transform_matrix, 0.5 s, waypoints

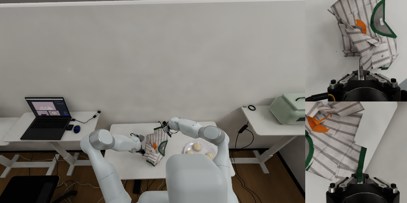R 713 -4 189, 47 32 -82, 67 47 57, 12. L 465 170 160, 16 -17 -97, -55 -84 5, 12. Camera -82 76 1356, 70 0 -72, -2 -100 -2
right matrix: -0.568 0.674 0.472 0.713 0.823 0.467 0.324 -0.004 -0.002 0.573 -0.820 0.189; gripper: 0.012
left matrix: 0.823 -0.546 0.155 0.465 -0.523 -0.836 -0.165 0.170 0.220 0.055 -0.974 0.160; gripper: 0.012

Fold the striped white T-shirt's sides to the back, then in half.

right matrix: -0.544 0.740 0.396 0.713 0.835 0.431 0.342 0.012 0.083 0.516 -0.852 0.125; gripper: 0.000
left matrix: 0.821 -0.567 0.073 0.514 -0.541 -0.812 -0.222 0.191 0.185 0.142 -0.972 0.121; gripper: 0.000
